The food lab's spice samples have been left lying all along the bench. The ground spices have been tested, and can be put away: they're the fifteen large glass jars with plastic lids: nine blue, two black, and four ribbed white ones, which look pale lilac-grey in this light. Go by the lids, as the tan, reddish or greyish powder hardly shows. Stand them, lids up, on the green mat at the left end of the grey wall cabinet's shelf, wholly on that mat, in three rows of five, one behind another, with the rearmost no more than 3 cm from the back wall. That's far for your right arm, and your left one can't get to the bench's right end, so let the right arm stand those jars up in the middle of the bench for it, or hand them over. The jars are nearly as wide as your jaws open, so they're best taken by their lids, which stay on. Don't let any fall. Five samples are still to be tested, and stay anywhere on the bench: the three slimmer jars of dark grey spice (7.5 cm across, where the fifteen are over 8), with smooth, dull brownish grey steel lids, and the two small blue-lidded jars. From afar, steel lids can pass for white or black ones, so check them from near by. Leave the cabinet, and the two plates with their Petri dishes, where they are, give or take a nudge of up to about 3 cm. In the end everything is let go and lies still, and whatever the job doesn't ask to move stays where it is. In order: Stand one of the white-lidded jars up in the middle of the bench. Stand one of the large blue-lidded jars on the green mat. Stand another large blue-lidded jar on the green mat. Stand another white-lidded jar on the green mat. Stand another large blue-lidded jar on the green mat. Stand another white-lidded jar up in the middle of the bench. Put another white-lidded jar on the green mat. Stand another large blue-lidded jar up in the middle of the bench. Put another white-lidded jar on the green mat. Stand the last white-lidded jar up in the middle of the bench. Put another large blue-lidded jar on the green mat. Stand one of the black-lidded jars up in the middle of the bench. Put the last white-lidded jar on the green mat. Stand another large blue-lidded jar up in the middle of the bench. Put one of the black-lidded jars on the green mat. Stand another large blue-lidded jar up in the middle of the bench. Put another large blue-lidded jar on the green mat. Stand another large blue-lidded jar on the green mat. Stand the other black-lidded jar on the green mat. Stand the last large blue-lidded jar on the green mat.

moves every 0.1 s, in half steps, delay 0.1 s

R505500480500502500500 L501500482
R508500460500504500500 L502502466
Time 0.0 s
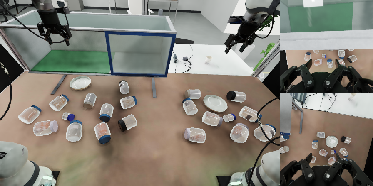C545 R640593427501600503599499516088e642539306 L395587425496600501600504496088e381538307

R514500431500508500500 L503504440502498498500
R519498405500512500500 L505504418
R517494417502510500500 L506498426
R517494407504512500500 L508500419506498496500
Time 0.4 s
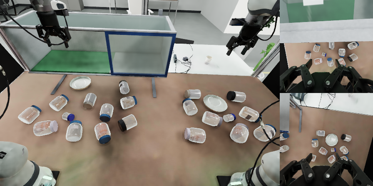C545 R642593420501600501599499514088e642537300 L394588418495600499600505496088e381537302

R519498403504512500500 L511506415508498494500
R517502415504512500500 L512512425508496494500
R521504407504512500500 L512518419510496493500
R521506403502514500500 L511520415510496493500
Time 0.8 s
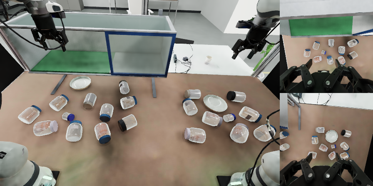C545 R644593409500600500600500510088e643536289 L395589409496600501600504497088e380536291

R519506413502512500500 L512518423510498493500
R519506417504512500500 L512520425510498493500
R518504425504512500500 L512518433510498493500
R516504431504510498500 L513518441510498493500
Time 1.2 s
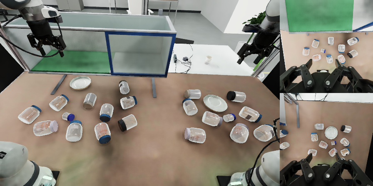C545 R646594398499600499600501505088e643535280 L395592399497600503600503497088e379536280

R513504441504510498500 L513516447510498495500
R510502457504508498500 L512510463508498496500
R510502463504508498500 L514508467508498496500
R512502467504506498500 L514506471508498494500
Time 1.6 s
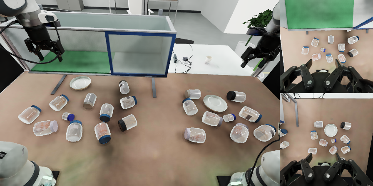C545 R647595392499600499600501503088e643536274 L395594394497600505600503498088e379537273

R512502469504506498500 L515508473508498494500
R512500467504506498500 L515506473508498494500
R512498467504506498500 L514506471508498496500
R512498467504506498500 L514504471508498496500
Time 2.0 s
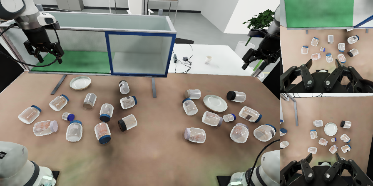C545 R648596389499600498600501502088e643536271 L395596392498600506600502498088e379537269

R512498469504506498500 L515504475508498496500
R511496475504506496500 L513502479506498496500
R509496479504506496500 L513500485506498494500
R509496483504506496500 L513498487506498494500
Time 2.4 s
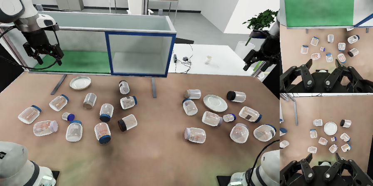C545 R648596387498600498600502501088e643536269 L395596390498600506600502498088e379538267

R509496485504504496500 L512496491506498494500
R509496485504504496500 L512496491506498496500
R507496488504504496500 L509496489504500496500
R506496492 L506498492
